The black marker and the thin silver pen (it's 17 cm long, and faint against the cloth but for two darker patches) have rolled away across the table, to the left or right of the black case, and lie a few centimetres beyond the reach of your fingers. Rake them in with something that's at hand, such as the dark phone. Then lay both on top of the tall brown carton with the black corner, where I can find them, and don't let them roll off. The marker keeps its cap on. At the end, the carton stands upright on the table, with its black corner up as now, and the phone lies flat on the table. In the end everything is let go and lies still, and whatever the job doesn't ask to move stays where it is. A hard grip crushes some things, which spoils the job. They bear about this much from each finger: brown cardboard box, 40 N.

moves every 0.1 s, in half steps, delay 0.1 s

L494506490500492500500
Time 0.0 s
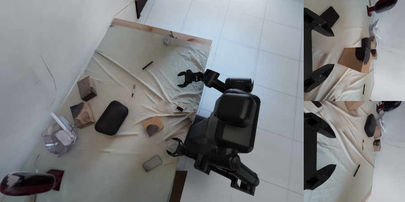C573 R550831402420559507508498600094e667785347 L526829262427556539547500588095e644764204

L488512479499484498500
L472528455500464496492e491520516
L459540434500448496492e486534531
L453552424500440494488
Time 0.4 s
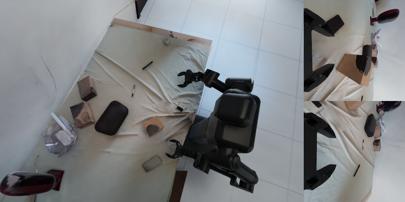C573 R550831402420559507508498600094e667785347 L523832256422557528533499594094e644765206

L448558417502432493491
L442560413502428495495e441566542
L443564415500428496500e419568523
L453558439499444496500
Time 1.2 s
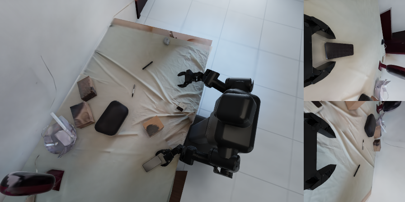C573 R550831402420559507508498600094e667785347 L507855226433563461450500586082e625786223

L497506503
hold
hold
hold
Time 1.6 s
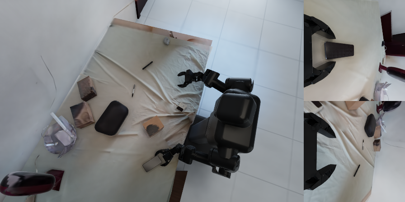C573 R550831402420559507508498600094e667785347 L506856226434563459448500585082e622787223

L501504504
L505508507
L507510508e488498470
L504512505e480500460
L499514503
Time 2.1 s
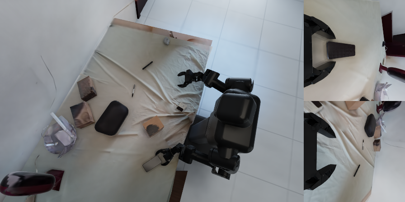C573 R550831402420559507508498600094e667785347 L507857227434563459447500585082e622787221

L499512503
L500510500e480500471
L500512500e473500463
L498512501
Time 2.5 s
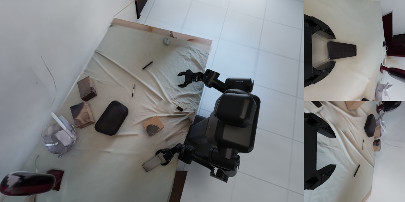C573 R550831402420559507508498600094e667785347 L507860227434563459447500585082e618787216

L499512503
L498512501e478500476
L498512501e472500472
L498512501
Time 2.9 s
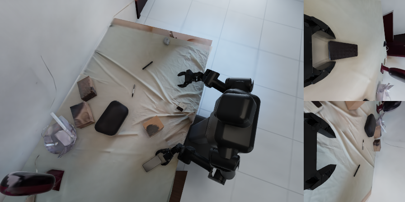C573 R550831402420559507508498600094e667785347 L507862227434563459447500585082e615787212

L499514503
L501514502
L500500500
L500500500500500500500
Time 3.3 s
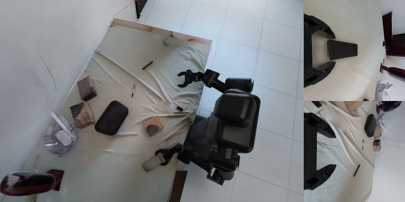C573 R550831402420559507508498600094e667785347 L506864227433562459447500585083e613788211

hold
hold
L501496502
L501492502
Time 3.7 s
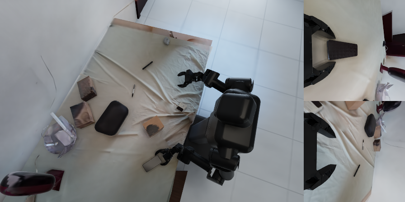C573 R550831402420559507508498600094e667785347 L506863227433562459447499585083e613788211

L502492499500500500460
L501498497500500500460e492496484
L501500497500500500460e490498487
L500500500500500500460
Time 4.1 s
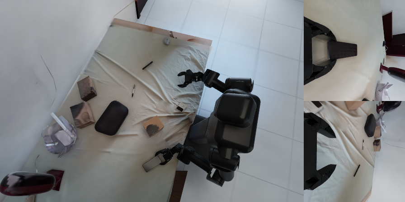C573 R550831402420559507508498600094e667785347 L506862227433562459447499585069e612787210

L500500500500500500460
L500500500500500500460
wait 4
R494494496503498503500 L497486499495504504490
R490488491509494505500 L495470498491510506490
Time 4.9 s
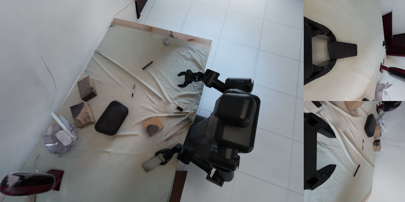C573 R550831402420559507507498600094e667784348 L506862227433561459448500585069e612787208

R479476478517488511500e529480530 L487430501481522516490
R469466469525482514500e536474544 L482400503473534524490
R464462456530476516500 L478384515468540528490e494458423
R458456452531476520500 L475374525464544529490
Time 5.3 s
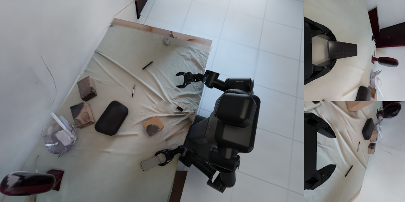C573 R544824398414550507499483599094e671781353 L503847227419546464464509593069e612782199

R456456453531476520500e509484544 L471372541464546529490
R455454455533474519500e504486554 L470374548463546532490
R457456455535474518500 L466380561463546532490
R452454454533476519500 L465386570462546530490e457462455
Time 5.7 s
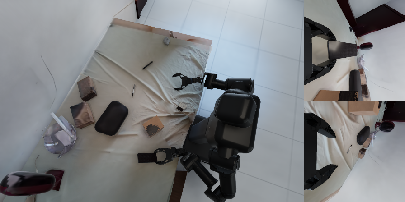C573 R535813388406535502486458590094e673779360 L497822235403519485491530595069e605773185

R452452454531474520500 L463390581465548531490e451468463
R451450457534474521500 L462392584465546531490
R452452459534476521500 L461400593464544534490
R451452457532476522500 L463404603464546534490
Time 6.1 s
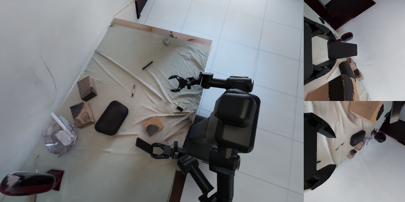C573 R525803379403521491479434572094e667779368 L490801252402498517513556582069e594766177

R451452457534474521500 L462416607465546531490
R451452457534474521500 L464416611466546533490
R449450458535476523500 L465426614464544534490
R449452458535476523500 L466434616464544534490
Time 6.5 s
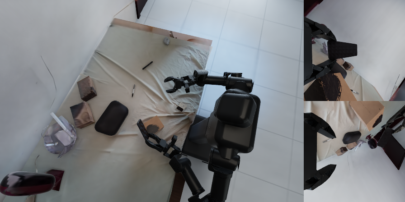C573 R515792370403509477480415549094e658780377 L483786275415488552523579556069e577762176

R448452456534476521500 L468444622464544534490
R447452458534476521500 L469448624466544535490
R446452456534474521500 L477460627466546535490
R445456459534474521500 L482468629466544535490
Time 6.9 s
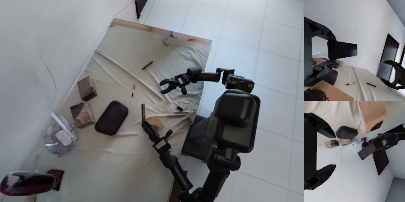C573 R504783360408502461488403523094e644780385 L479778301441490580517595525069e562764183

R452464465529480519500 L490482607472536528490e430518573
R459474473523484515500 L497490587478530521490
R473486480514490509500 L500500556486518514490
R480492488509494507500 L500496534492510512490
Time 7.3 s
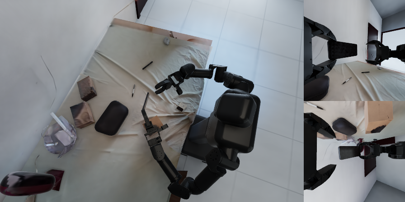C573 R496777354414501449497400504094e631778390 L478777321464499593505600503069e550767195

R491500493 L502498516496506506490
R496500500 L500494506
L498494501
L501494502
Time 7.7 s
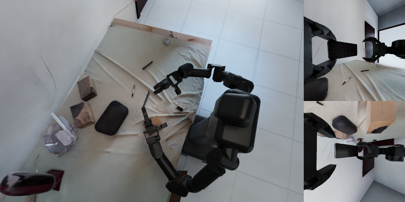C573 R494776352415500447500400500094e627777391 L479777325468501595500600499069e547766198

L501494502
L499494503
L501494502
L500496500
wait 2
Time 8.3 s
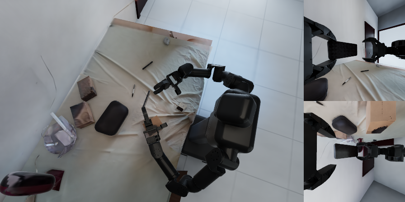C573 R494776352415500447500400500094e627777391 L479777325468501595500600500069e547766198

hold
R490498497
R483498496
R474500489
R469502482
R474500484497500499494
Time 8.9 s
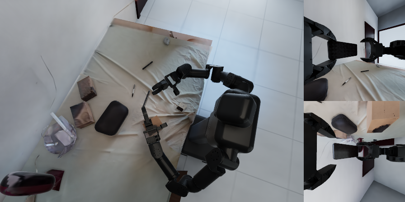C573 R490776350416500447500400500094e623778390 L478777325468500595500600500069e547766198

R481500490497500499494
R490500495500502500490
R495500498500502500492
R499500498500500500460
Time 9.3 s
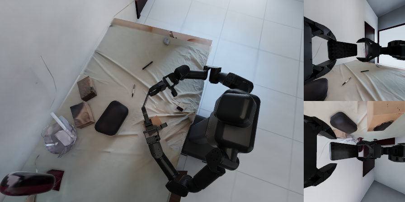C573 R487775349415499447500400501087e620779388 L478777325468500595500600500069e547766198

R500502500499500498460
R501502502499500498460
R501500502500500500460
R501500502500500500460
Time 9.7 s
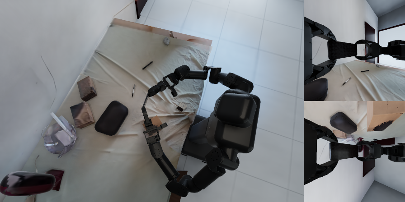C573 R487776348415499447500400501069e620779388 L479777325468500595500600500069e547766198

R501500502500500500460
hold
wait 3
L498500501500498500523
L498500501500498500523
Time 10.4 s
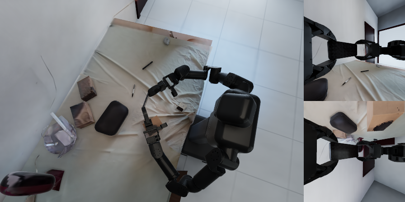C573 R487776348415499447500400501069e620779388 L479777325469500595500600500069e547766198

L500500500500500500521
L502504499499500498511
hold
hold
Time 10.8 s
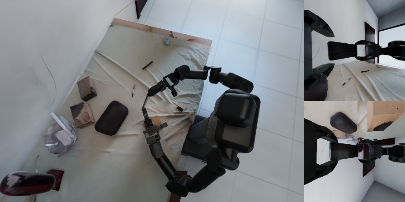C573 R487776349415500447500400501069e620779388 L479776325468500595500600500092e547766198

hold
hold
R498500507 L500500489
R497500519 L500500478
R484506547506500500490 L500500451503498497500
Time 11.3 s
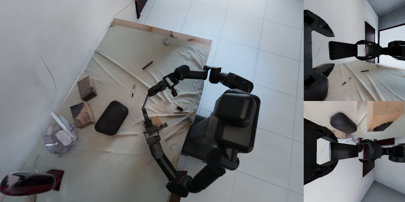C573 R487776349415500447500400501069e619778389 L478777323468501595500600499092e547766197

R475510568511502500490 L499502427505496491500
R462526577532504498490 L494506408515486473500
R456540575549504498490 L494506402523476454500
R452544568558506499490 L497516398525474447500
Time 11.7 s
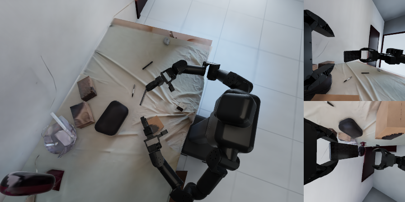C573 R481781362415510448499401484069e614773393 L477776307460497592515598509092e553761187

R449550561559506498490 L496516401528474446500
R449556550559504496490 L491520400528472446500e544458448
R446558549559506498490 L491520400526472447500
R444562539559506498490 L489520399526472445500
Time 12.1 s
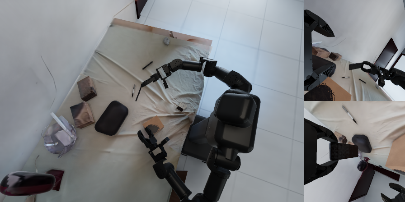C573 R471794375413532462495419442069e605766396 L474778286441498581547580536092e562752175

R447568529559504496490 L486522403526472445500
R446570527559504496490 L486522404528472446500e498414473
R447570525559504496490 L484524405528472446500
R450574520559504498490 L482528404526474447500
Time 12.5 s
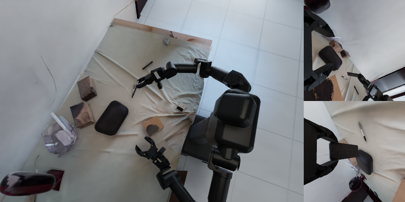C573 R460809383413547483491452413069e595764392 L470782265426510567563545563092e562734169

R450576520559506498490 L483530406526474447500
R464570512548504496490 L482532417519478454500
R473556508540504497490 L488528436513484463500
R483536511527504498490 L491514461510488477500
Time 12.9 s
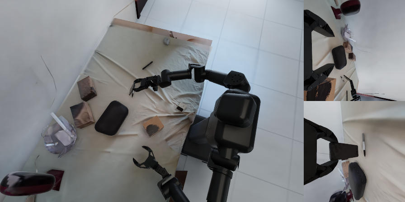C573 R451823386414550505488489401069e585764383 L466787247422527556560509579092e554714171

R493524503516502498490 L495506476508492488500
R496506506509500501490 L498502490504498494500
hold
R497496503 L499496498
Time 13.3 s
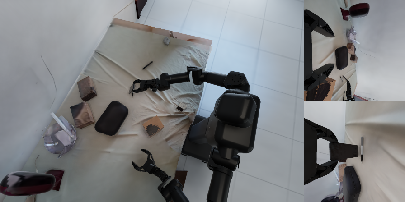C573 R450828386414550511487500401069e581764379 L465788243422531554557500582092e553710172

R498496505
R497496503
hold
hold
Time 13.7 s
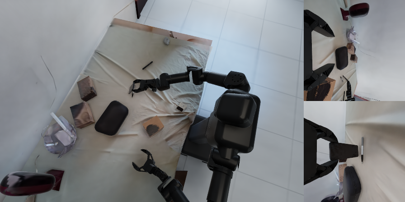C573 R450828387414550511487500401069e581764378 L465788242422531554557500582092e553709172

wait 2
R499504496500504500490
R498510494500506500490
R498510494
R503514501
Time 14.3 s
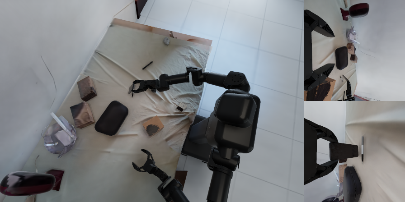C573 R449828386414550513485500401069e580764377 L465788242422531554557500582092e553709172

R501516504
R502516499
R502516499
R503516501
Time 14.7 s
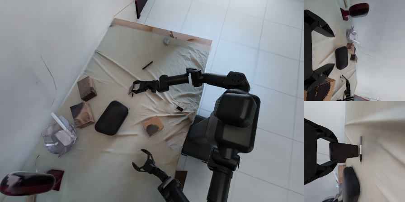C573 R449830386414549514484500401069e579764375 L465788242422531554557500582092e553709172

R503518501
R500500500500500500490
R500500500
hold
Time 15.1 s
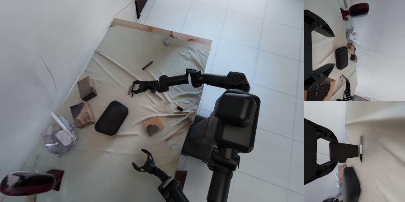C573 R448831386414549514485500401069e578764374 L465788242422531554557500582092e553709172

hold
hold
hold
R510502498
R518502497
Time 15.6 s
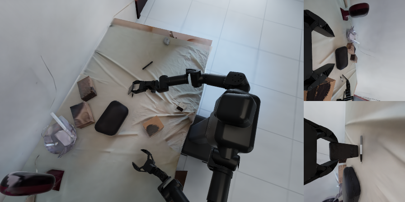C573 R448831386414549514484500401069e578764374 L465788242422531554557500582092e553709172

R541504495
R557504491
R581504483
R599502478
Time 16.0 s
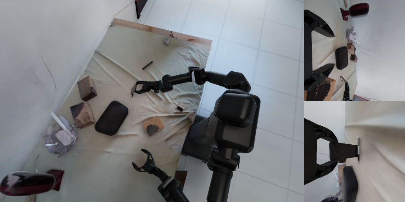C573 R455831386414549514484500401069e587767381 L465788242422531554557500582092e553709172

R607502477
R608502475
R609502477
R609502477
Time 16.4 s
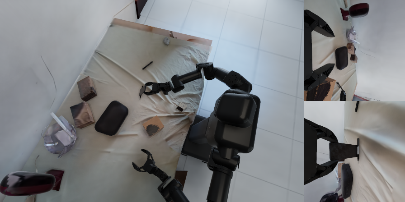C573 R479831382414549514484500401069e609771393 L465788242422531554557500582092e553709172

R610502479
R611502476
R605502478
R598502481
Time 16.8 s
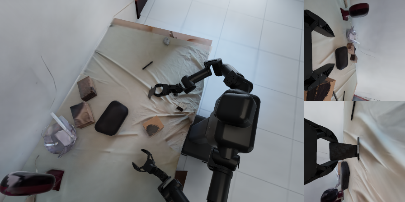C573 R501831378414549514484500401069e627768400 L465788242422531554557500582092e553709172

R585502486
R574500486
R558500488
R548502490
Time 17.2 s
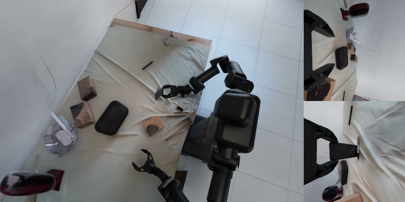C573 R517831375414549514484500401069e638764404 L465788242422531554557500582092e553709172

R532500494
R522502496
R510500498
R504500500
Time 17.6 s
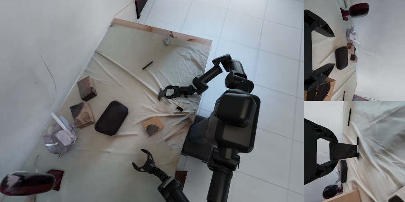C573 R523831374414549513485500401069e642762404 L465788242422531554557500582092e553709172

hold
hold
hold
hold
